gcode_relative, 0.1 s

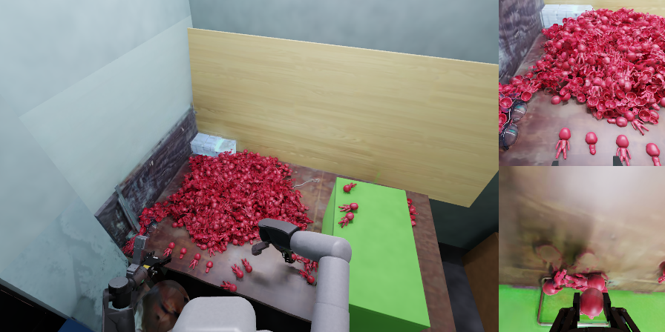R 469 -267 88, 0 -48 -88, 99 -12 6, 27. L 463 320 177, 77 -22 -60, -27 -96 1, 70. Camera -57 -41 1235, 70 -3 -71, -5 -100 0

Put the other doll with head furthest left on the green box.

T1 G91 G1 X2.9 Y-2.9 Z15.5 A0.0 B-0.3 C4.1 S0.0
